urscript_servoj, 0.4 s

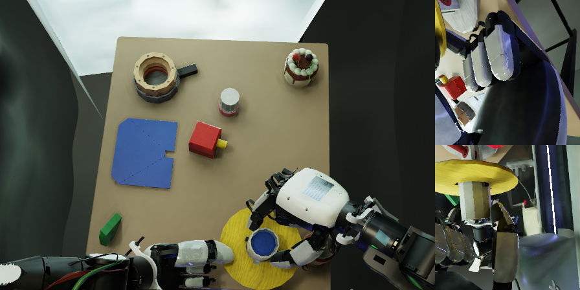R joints -46 -37 36 -20 32 -21, 270 -83 112, -54 77 -34, -82 -57 -1, 45, tips 43 108 67, 46 38 74, 22 75 5, 35 74 -9, 46 75 -28. L joints 39 -63 29 39 39 -128, 253 -27 66, 70 -71 -5, 0 7 -100, 3, tips 40 -87 67, 38 -56 70, 22 -73 14, 36 -74 -2, 50 -73 -16. Camera 174 10 870, 31 -1 -95, 5 -100 3
servoj([-0.7988, -0.6508, 0.6262, -0.3536, 0.5644, -0.3612]) # right
rq_move(134) # right
set_thumb([0.043, 0.108, 0.067]) # right
set_index([0.046, 0.038, 0.074]) # right
set_middle([0.022, 0.075, 0.005]) # right
set_ring([0.035, 0.074, -0.009]) # right
set_little([0.046, 0.075, -0.028]) # right
servoj([0.6783, -1.1071, 0.5002, 0.6735, 0.6847, -2.2419]) # left
rq_move(248) # left
set_thumb([0.040, -0.087, 0.067]) # left
set_index([0.038, -0.056, 0.070]) # left
set_middle([0.022, -0.073, 0.014]) # left
set_ring([0.036, -0.074, -0.002]) # left
set_little([0.050, -0.073, -0.016]) # left

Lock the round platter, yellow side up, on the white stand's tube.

servoj([-0.7862, -0.6595, 0.6297, -0.4004, 0.5572, -0.3267]) # right
rq_move(255) # right
servoj([0.6790, -1.1052, 0.5058, 0.6919, 0.6901, -2.2594]) # left
rq_move(255) # left
set_index([0.038, -0.057, 0.070]) # left
